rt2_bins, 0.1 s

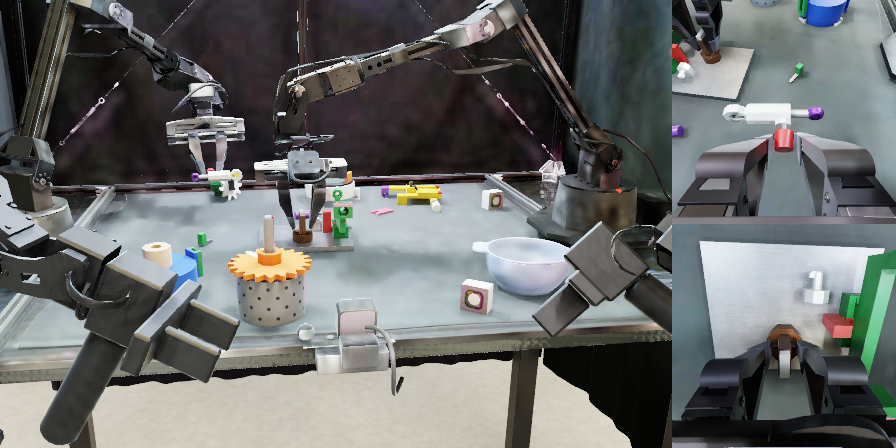R 30 37 49, 0 -1 -100, 0 -100 1, 22. L 212 197 92, -74 -9 -66, -11 99 -1, 15. Camera -1022 106 369, 95 -11 -30, -12 -99 0

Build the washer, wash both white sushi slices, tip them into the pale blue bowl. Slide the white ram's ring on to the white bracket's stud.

0 128 128 128 128 128 128 162 128 128 128 128 128 128 255
